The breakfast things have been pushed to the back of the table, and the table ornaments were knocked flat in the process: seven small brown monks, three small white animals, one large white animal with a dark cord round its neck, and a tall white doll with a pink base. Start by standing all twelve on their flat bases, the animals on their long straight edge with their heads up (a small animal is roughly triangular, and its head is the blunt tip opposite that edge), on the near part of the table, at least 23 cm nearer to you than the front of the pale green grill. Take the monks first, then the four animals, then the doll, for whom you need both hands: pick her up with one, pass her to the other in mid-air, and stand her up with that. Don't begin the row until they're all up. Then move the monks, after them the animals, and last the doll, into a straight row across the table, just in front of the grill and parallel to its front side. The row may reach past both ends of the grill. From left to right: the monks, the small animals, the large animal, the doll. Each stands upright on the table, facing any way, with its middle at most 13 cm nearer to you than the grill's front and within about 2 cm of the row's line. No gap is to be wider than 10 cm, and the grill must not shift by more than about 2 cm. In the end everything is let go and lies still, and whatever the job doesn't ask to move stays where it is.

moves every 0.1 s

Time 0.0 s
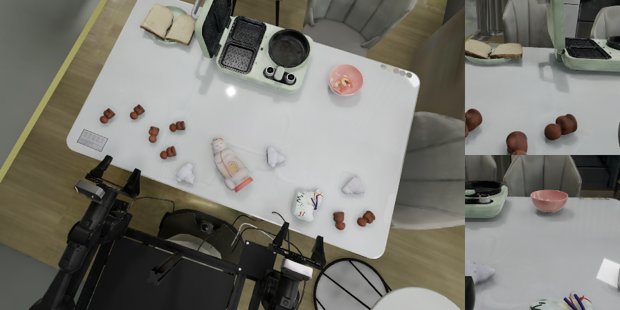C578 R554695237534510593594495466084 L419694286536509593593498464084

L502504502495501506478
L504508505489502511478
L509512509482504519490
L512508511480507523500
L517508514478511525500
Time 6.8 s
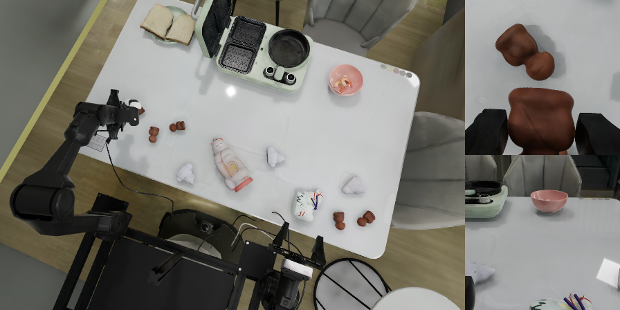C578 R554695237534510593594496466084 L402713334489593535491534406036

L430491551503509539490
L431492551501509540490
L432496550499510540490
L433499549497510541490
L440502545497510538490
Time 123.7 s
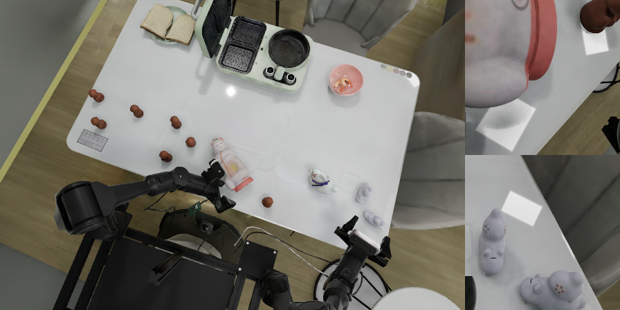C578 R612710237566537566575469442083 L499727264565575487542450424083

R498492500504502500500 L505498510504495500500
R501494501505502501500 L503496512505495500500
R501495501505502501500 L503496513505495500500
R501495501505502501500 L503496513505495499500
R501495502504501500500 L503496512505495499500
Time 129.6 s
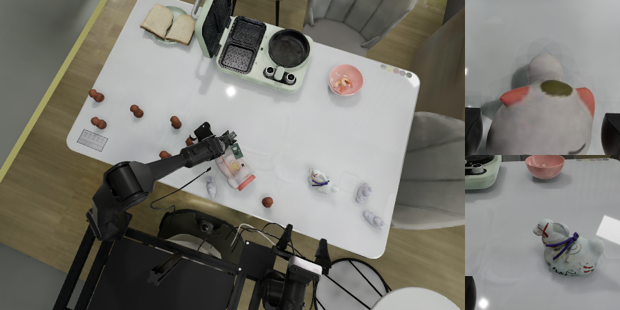C578 R556691235534531589593500465083 L490736309504597525579482558065

L500499500500499499460
L500499500500499500460
L500499500500499500460
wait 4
L506480499502500497490
L512462499504501494490
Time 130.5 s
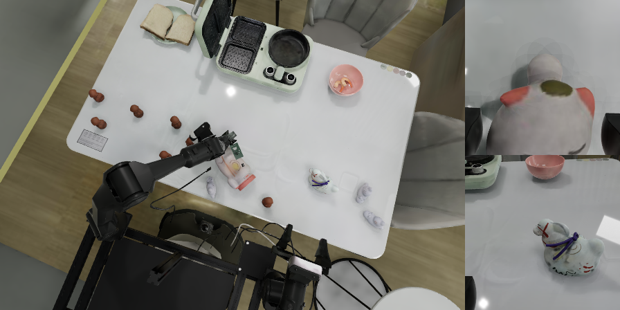C578 R556691235534531589593500465083 L490735309503597525579482559065

L514445499505501493490
L519428500507502490490
L521415498509503488490
L519410495509505487490
L514413494513510488490
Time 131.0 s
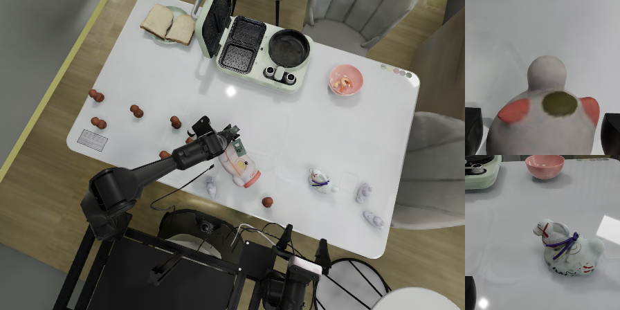C578 R556691235534531589593500465083 L493713308510594531578473556064

L510417495517514489490
L511429498523519489490
L513439501527523489490
L515452501528526490490
L518457501528527490490
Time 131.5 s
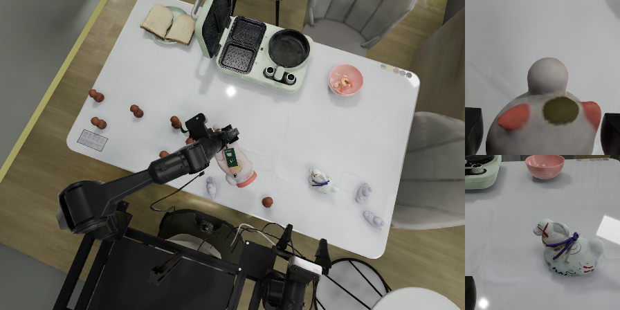C578 R556691235534531589593500465083 L494696308524585548585458531064

L519458501528528490490
L520456500528528489490
L520455499528528489490
L520453498528528489490
R492500509501495501500 L519453497527528489490
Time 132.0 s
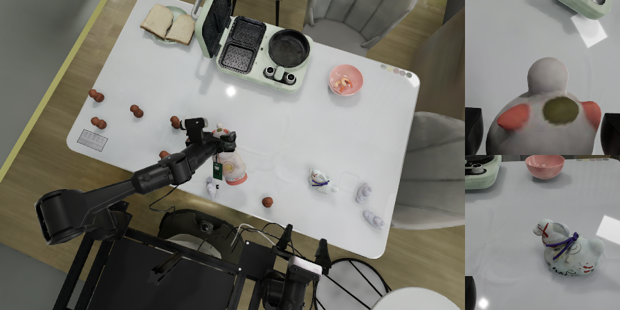C578 R555691235533531589594500465083 L495690307547566558587453483064

R483499517502490502500 L518453494527529489490
R469495526505482503500 L516455491526528489490
R459494531506477504500 L516456488525528489490
R449489536507473506500 L515456485524528489490
R443485539508472507500 L515456483524529489490
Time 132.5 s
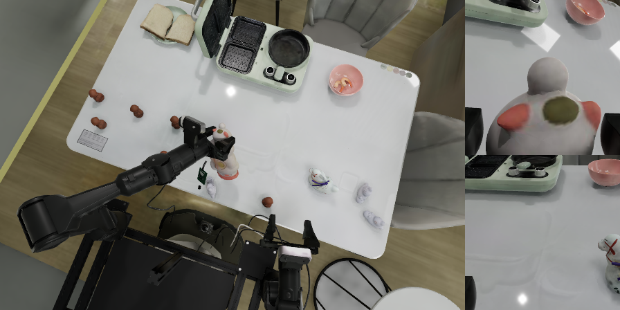C578 R541690246506529595600505492083 L496684306568549555573461444064

R440482540508473509500 L514455482523528489490
R440479540508475511500 L513456480522528489490
R440478539508477513500 L511456480521527489490
R440479538507479514500 L509456482521527489490
R446480534508482514500 L507458485520525490490
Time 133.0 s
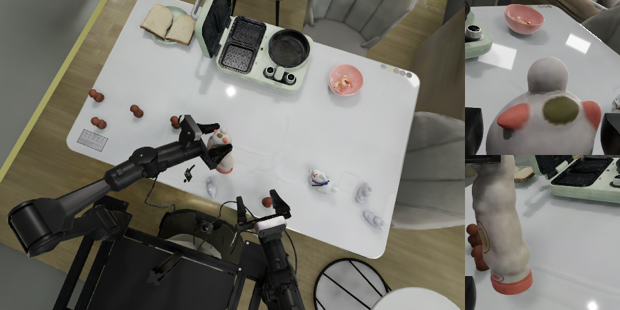C578 R519687261472525593596515524083 L497679303584535542551476418064

R452481531508485513500 L505460486519523490490
R463483524507489512500 L504463486515519490490
R470482518507492511500 L503466486512516490490
R483483509507496508500 L504469489507510490490
R494483503506499506500 L505470492504506490490
